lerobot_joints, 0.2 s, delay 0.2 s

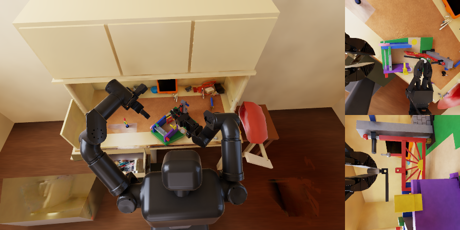R joints 52 -179 -11 -119 42 67 15, 575 7 184, 81 53 -26, -54 84 1, 13. L joints 37 149 40 -83 103 59 -48, 491 177 266, -1 -42 -91, -73 -61 30, 16. Camera -165 36 1249, 55 -2 -83, -5 -100 -1
{"right_j1.pos": 52.0, "right_j2.pos": -179.2, "right_j3.pos": -10.5, "right_j4.pos": -118.8, "right_j5.pos": 41.7, "right_j6.pos": 66.8, "right_j7.pos": 15.1, "right_grip.pos": 13, "left_j1.pos": 36.8, "left_j2.pos": 149.0, "left_j3.pos": 40.2, "left_j4.pos": -82.5, "left_j5.pos": 102.6, "left_j6.pos": 58.9, "left_j7.pos": -48.4, "left_grip.pos": 17}

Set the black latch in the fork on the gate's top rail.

{"right_j1.pos": 54.9, "right_j2.pos": -177.6, "right_j3.pos": -11.0, "right_j4.pos": -116.8, "right_j5.pos": 46.3, "right_j6.pos": 66.1, "right_j7.pos": 18.3, "right_grip.pos": 0, "left_j1.pos": 36.8, "left_j2.pos": 149.0, "left_j3.pos": 40.2, "left_j4.pos": -82.5, "left_j5.pos": 102.5, "left_j6.pos": 58.9, "left_j7.pos": -48.4, "left_grip.pos": 18}
